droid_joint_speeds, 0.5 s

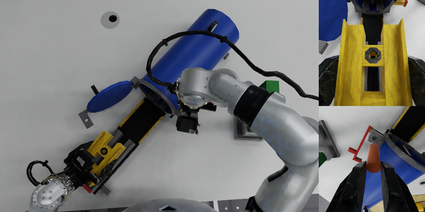R joints -116 -46 110 5 21 -25 70, 277 -60 187, 5 -1 -100, 23 97 1, 17. L joints 44 55 23 -52 -45 38 -27, 177 148 119, 57 -57 -60, -69 -73 4, 64. Camera 123 12 839, 23 -1 -97, -4 -100 0

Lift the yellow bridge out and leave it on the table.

[0.00, 0.00, 0.00, 0.00, 0.00, 0.00, 0.00, 0.98, 0.21, -0.01, 0.31, 0.52, 0.17, -0.40, -0.57, 0.40]
